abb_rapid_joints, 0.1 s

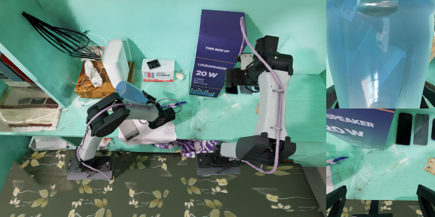R joints -13 75 90 -80 -5 -11, 270 -360 304, 44 -2 -90, -2 -100 1, 90. L joints -63 123 75 -54 -83 44, 310 74 130, 87 48 -12, -46 71 -54, 72. Camera -156 -25 875, 47 -3 -88, -3 -100 1
T_ROB_R: MoveAbsJ [-13.5,74.6,89.9,-79.8,-5.1,-11.5], vmax, fine, tool0;
T_ROB_R: g_MoveTo 89.6;
T_ROB_L: MoveAbsJ [-62.7,123.4,74.8,-54.5,-83.4,44.0], vmax, fine, tool0;
T_ROB_L: g_MoveTo 72.3;

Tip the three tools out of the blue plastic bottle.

T_ROB_L: MoveAbsJ [-59.1,130.6,86.8,-60.0,-83.6,53.3], vmax, fine, tool0;
T_ROB_L: g_MoveTo 59.8;
